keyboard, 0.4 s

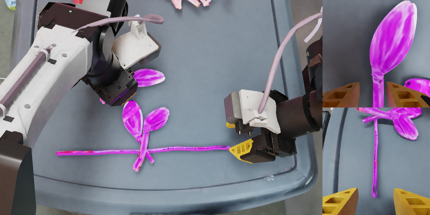R 147 660 232, -71 71 -4, -5 0 100, 37. L -53 699 342, 18 97 16, 65 0 -76, 27. Camera 718, 4 92 39, 100 -4 0

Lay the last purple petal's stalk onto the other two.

L> d2 r5 s1 l1 x27
